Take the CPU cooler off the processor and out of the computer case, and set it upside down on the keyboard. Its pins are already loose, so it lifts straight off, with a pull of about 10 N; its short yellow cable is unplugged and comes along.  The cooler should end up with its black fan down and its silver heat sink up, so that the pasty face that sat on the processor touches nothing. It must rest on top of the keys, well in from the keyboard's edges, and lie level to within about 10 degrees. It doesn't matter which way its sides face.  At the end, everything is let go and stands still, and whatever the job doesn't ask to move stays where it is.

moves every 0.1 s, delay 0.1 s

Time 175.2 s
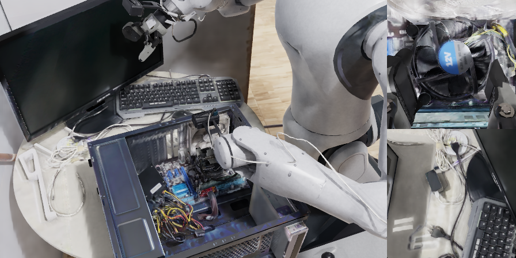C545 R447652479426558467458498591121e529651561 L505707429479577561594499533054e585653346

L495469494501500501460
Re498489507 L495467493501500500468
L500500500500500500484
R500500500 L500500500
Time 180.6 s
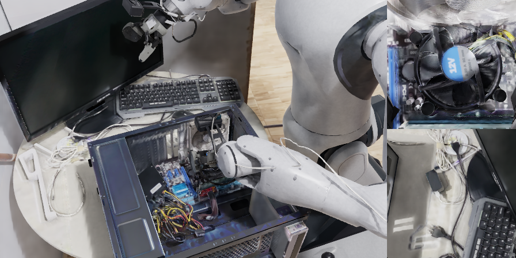C545 R447653479426558467458498591121e528650562 L504711430474571566595505532106e588654347

L501511505
L499511505
L500511506
L500509504
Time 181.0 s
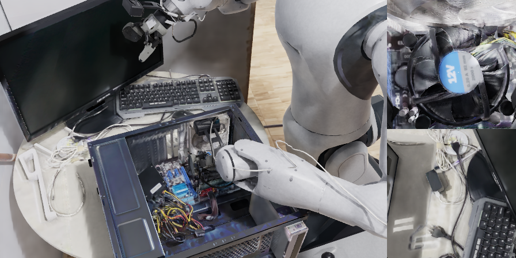C545 R447653479426558467458498591121e528650562 L504716432474571566595505532106e587656349

L501506504
L501505504
L500505504
L500506504
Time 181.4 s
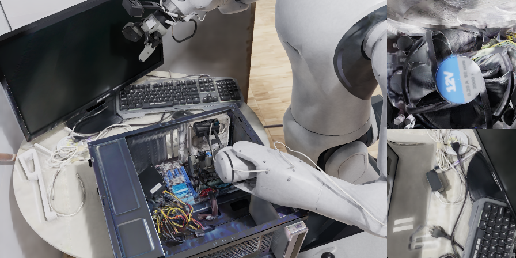C545 R447653479426558467458498591121e528650562 L503718433474571566595505532106e586657350

L500506504
L502506504500501500460
L500500500500500500460
L500500500500500500460
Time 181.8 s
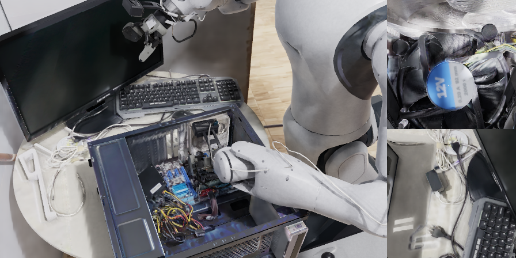C545 R447653479426558467458498591121e528650562 L502719433473571566595506532093e586657351

L502501501500500500460
L502501501500500500460
hold
hold
